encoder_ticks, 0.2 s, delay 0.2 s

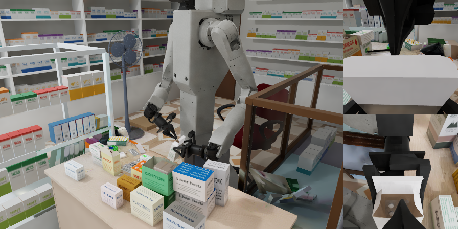R joints -9 -12 49 91 18 -11 70, 309 204 182, -35 74 -57, 90 43 0, 0. L joints -29 10 14 -87 14 -28 77, 298 216 128, 45 -89 -5, -89 -45 1, 69. Torso joints -144. Base. Head 0 66. Camera 1056 1335 813, -51 -79 -34, -84 54 0
1948,1910,2605,3085,2257,1924,2843,0,1721,2160,2202,1056,2204,1733,2927,69,-144,0,0,2048,2048,2801

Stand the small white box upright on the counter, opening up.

1945,1895,2594,3108,2244,1920,2861,0,1721,2160,2202,1056,2204,1733,2927,66,-144,0,0,2048,2048,2801
